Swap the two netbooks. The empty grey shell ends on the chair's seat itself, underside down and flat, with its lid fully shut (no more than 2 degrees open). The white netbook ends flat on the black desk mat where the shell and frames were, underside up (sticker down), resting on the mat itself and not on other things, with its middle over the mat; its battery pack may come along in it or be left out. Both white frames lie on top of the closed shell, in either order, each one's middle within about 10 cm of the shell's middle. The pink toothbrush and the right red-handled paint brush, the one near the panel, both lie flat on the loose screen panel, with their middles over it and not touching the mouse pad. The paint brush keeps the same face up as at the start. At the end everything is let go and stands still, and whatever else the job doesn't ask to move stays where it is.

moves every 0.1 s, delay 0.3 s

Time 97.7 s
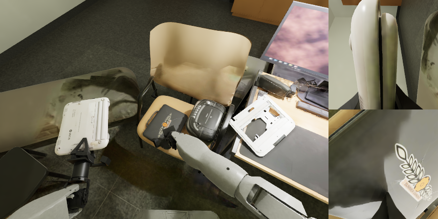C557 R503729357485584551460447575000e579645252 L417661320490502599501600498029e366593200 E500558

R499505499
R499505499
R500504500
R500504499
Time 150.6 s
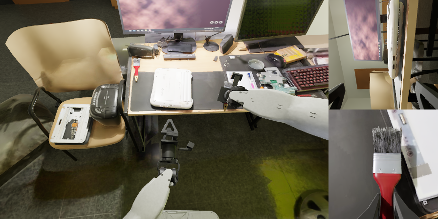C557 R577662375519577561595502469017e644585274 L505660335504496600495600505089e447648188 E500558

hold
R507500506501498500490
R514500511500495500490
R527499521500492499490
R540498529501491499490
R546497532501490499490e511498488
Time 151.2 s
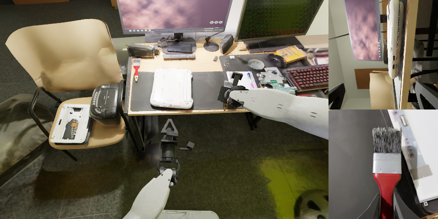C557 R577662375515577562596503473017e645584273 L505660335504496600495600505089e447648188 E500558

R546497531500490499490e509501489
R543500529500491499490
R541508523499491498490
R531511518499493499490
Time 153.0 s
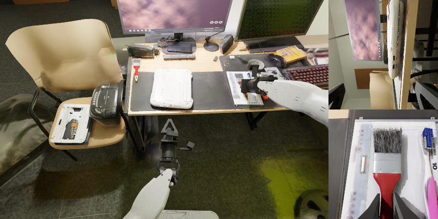C557 R605669396499577564600501500017e647585270 L505660335504496600495600505089e447648188 E500558

R500501500500500500514
R500501500500500500512
R500501500500500500511
hold
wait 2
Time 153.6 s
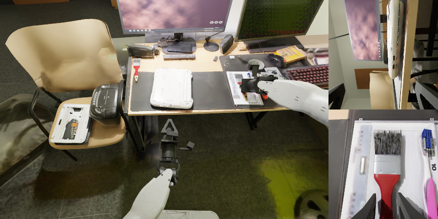C557 R605669396499576564600501500028e647585270 L505660335504496600495600505089e447648188 E500558

hold
R500494499
R500487498
R501475496
R502464495
R504456489501501500514
R504456481501501500514
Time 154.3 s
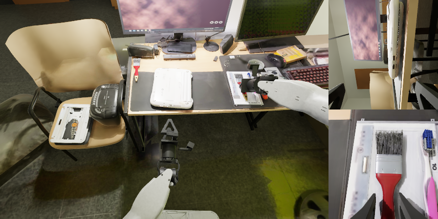C557 R604666395499577564600501501028e649583269 L505660335504496600495600505089e447648188 E500558

R503458470500500501533e525487471
R505458464500500500527e526487467
R505465464499500500533
R505476465498500500519
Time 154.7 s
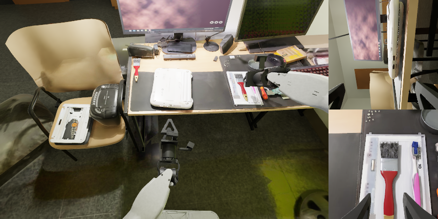C557 R604647389499576565600501500052e656577262 L505660335504496600495600505089e447648188 E500558

R504483477499500500516
R503487486500501500507
R501492494
R499497498
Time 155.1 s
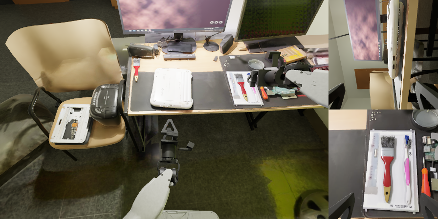C557 R606637377499576564600501500086e662573253 L505660335504496600495600505089e447648188 E500558

hold
hold
hold
hold
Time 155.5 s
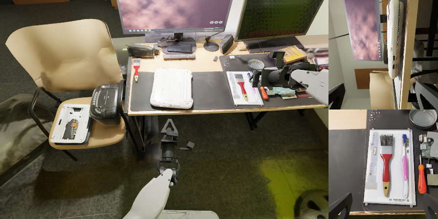C557 R606634376499576565600502500089e664571251 L505660335504496600495600505089e447648188 E500558

hold
hold
hold
hold
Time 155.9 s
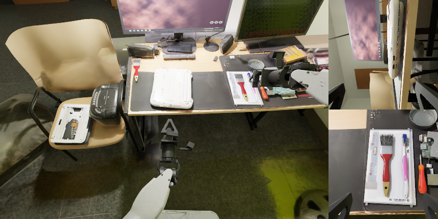C557 R606634376499576565600502500089e664571251 L505660335504496600495600505089e447648188 E500558

hold
hold
hold
hold
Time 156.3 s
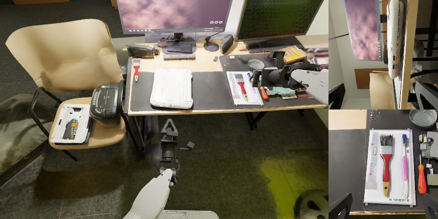C557 R606634376499576565600502499089e664571251 L505660335504496600495600505089e447648188 E500558

hold
hold
hold
hold
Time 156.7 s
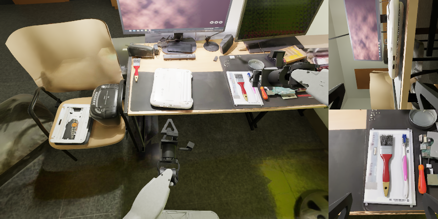C557 R606634376499576565600502499089e664571251 L505660335504496600495600505089e447648188 E500558

done
